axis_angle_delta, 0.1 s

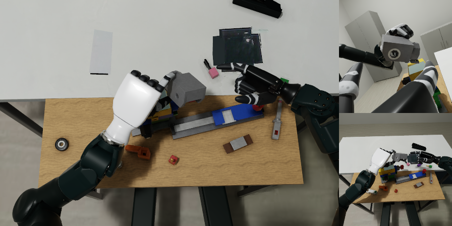R 486 -89 248, -25 94 21, 86 32 -41, 91, tips 13 41 188, 32 147 186, 7 87 132, -14 98 127, -34 112 121. L 477 41 255, 55 -71 -45, 56 -9 82, 53, tips 9 92 189, -1 147 196, 15 94 146, 37 102 140, 57 114 131. Camera 180 39 1017, 29 0 -96, 1 -100 0

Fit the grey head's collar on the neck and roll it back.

right position: 0.5 2.0 0.8; rotation: 0.34 0.64 0.69 5.6; gripper: 9.6; thumb: 0.0 0.1 0.0; index: 0.0 0.0 0.0; ring: 0.0 0.0 0.0
left position: 0.0 0.3 0.1; rotation: -0.26 -0.90 0.35 1.5; gripper: 0.3; thumb: 0.0 0.0 0.0; index: 0.0 0.0 0.0
